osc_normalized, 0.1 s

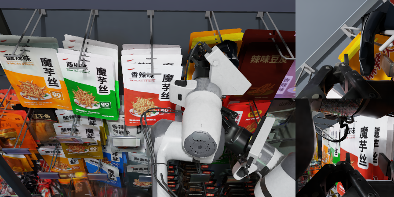R 372 -177 697, 55 79 25, 82 -57 0, 50. L 519 -206 793, 97 -21 -8, -21 -71 -67, 56. Camera -119 -14 1326, 65 -2 -76, -1 -100 2

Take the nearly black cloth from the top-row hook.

[0.000, 0.000, 0.000, 0.000, 0.000, 0.000, -0.15, 0.000, 0.000, 0.000, 0.000, 0.000, 0.000, -0.18]
